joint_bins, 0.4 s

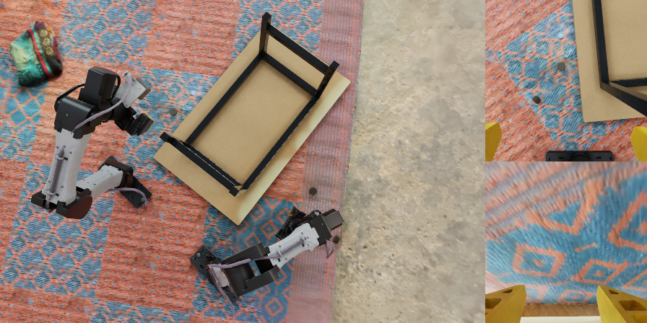R joints -20 103 66 -64 -15 60, 268 -272 43, -8 31 -95, -99 -15 3, 54. L joints 21 63 89 -91 11 20, 195 262 297, 46 -2 -89, -2 -100 2, 94. Camera 147 -187 1366, 13 12 -98, 69 -73 0

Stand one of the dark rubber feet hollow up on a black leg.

100 179 212 106 147 97 151 128 128 128 128 128 128 255
